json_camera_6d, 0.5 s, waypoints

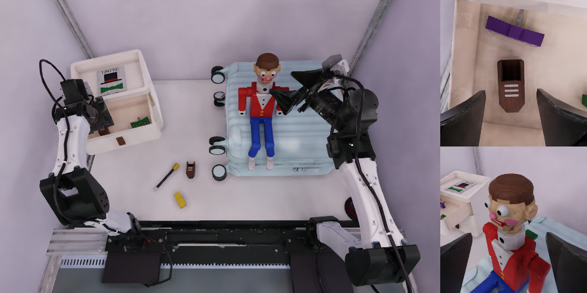R 173 -169 704, -68 -70 22, 73 -60 33, 84. L -428 -73 950, -25 -8 96, 90 -38 21, 56. Camera 971, -4 -52 -85
{"right": {"position": [0.173, -0.169, 0.704], "rotation": [0.096, -0.385, -0.918, 0.729, -0.600, 0.328], "gripper": 0.084}, "left": {"position": [-0.428, -0.073, 0.950], "rotation": [-0.351, -0.921, -0.170, 0.901, -0.381, 0.206], "gripper": 0.056}}

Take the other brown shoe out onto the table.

{"right": {"position": [0.173, -0.169, 0.704], "rotation": [0.094, -0.383, -0.919, 0.729, -0.602, 0.326], "gripper": 0.085}, "left": {"position": [-0.432, -0.074, 0.969], "rotation": [-0.348, -0.920, -0.178, 0.902, -0.381, 0.206], "gripper": 0.056}}
